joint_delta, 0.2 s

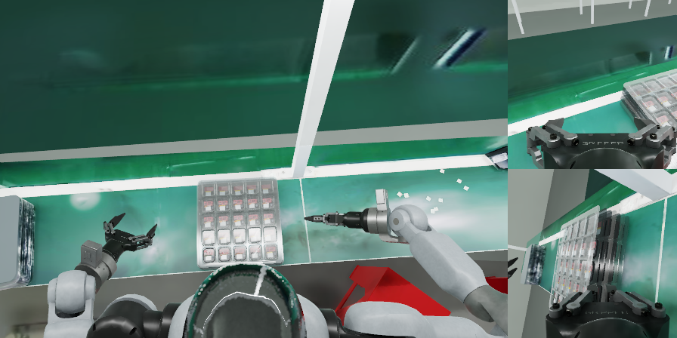R joints -56 21 -16 98 93 -41 -33, 339 -161 116, 13 87 -47, 20 -49 -85, 11. L joints 129 -71 -74 -136 -29 32 32, 298 333 195, 77 -24 -59, -28 -96 2, 102. Camera 10 -12 1287, 39 2 -92, 4 -100 -1

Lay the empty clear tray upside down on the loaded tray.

R661530310429527497446499
